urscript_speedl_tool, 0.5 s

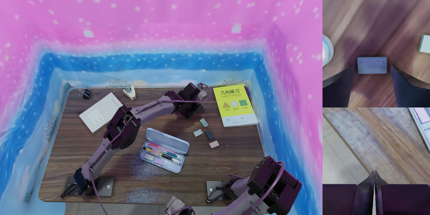R 24 834 25, -66 45 60, 65 -5 75, 0. L 132 870 462, 44 83 35, 62 0 -78, 56. Camera 891, -1 87 49, 100 1 0

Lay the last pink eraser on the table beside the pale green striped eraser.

speedl(in_tool([0.000, 0.000, 0.000, 0.00, 0.00, 0.00]), a=5) # right
rq_move(255) # right
speedl(in_tool([-0.026, 0.025, -0.177, 0.09, 0.00, -0.22]), a=5) # left
rq_move(89) # left
